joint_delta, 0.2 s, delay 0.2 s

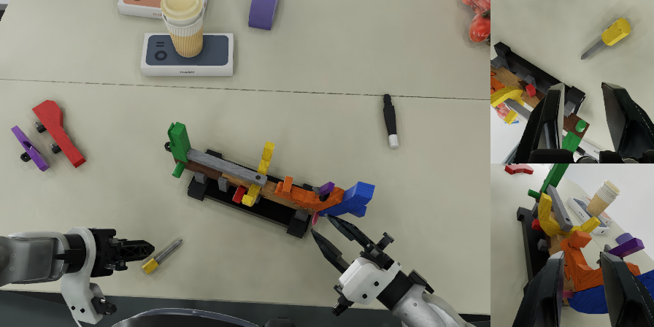R joints -2 -77 42 -12 17 -41 -7, 234 -104 118, 60 79 -8, 69 -47 55, 24. L joints -29 114 -59 -39 56 -20 5, 173 156 72, 30 -52 -80, 7 85 -53, 28. Camera 62 -18 683, 41 6 -91, 14 -99 0

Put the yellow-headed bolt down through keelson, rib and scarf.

R511496500496504501500500 L497506517426654497419501
